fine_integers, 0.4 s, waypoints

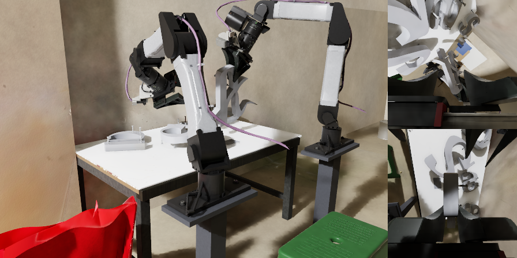R 291 -98 232, 22 50 -84, 97 1 26, 24. L 396 31 171, 10 -81 -58, 59 -42 69, 70. Camera -538 835 378, 71 -65 -26, -67 -74 0
29128,-9819,23185,-19276,-20881,-8038,2409,39621,3096,17083,20716,7393,-2544,7032

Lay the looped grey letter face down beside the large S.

28968,-8194,24690,-16992,-25731,-7358,608,39187,2112,16841,20719,7362,-2940,7070
